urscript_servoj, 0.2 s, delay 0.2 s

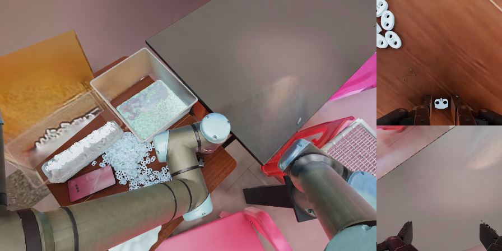R joints 44 -126 110 -96 -71 -40, 375 -570 468, 47 -1 -88, 3 100 0, 88. L joints 8 -51 94 -133 -91 26, 220 -129 12, 0 0 -100, 96 -30 0, 28. Camera 81 3 793, 31 -13 -94, -17 -98 8
servoj([0.7644, -2.1993, 1.9233, -1.6707, -1.2400, -0.6948]) # right
rq_move(0) # right
servoj([0.1413, -0.8942, 1.6357, -2.3227, -1.5812, 0.4501]) # left
rq_move(174) # left

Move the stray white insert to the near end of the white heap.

servoj([0.1400, -0.8978, 1.6352, -2.3169, -1.5787, 0.4055]) # left
rq_move(220) # left
